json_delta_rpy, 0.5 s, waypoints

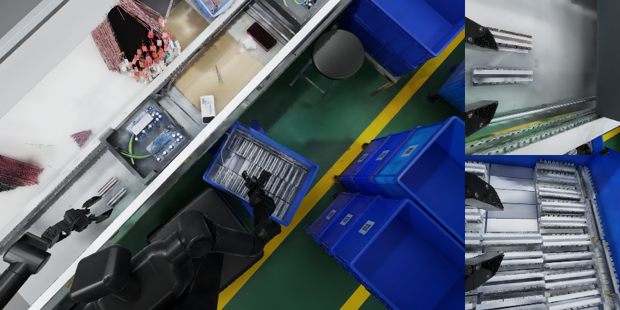R 12 -524 325, 43 -20 -88, -87 -34 -35, 36. L 348 106 701, 5 -63 -77, -100 -10 1, 41. Camera 70 -437 1828, 7 -6 -100, -63 -77 0

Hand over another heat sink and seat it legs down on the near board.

{"right": {"position": {"x": 6.0, "y": 4.0, "z": -32.0}, "rotation": {"roll": -0.2, "pitch": 0.2, "yaw": 0.1}, "grip": 0.45}, "left": {"position": {"x": -0.1, "y": 0.2, "z": -0.2}}}
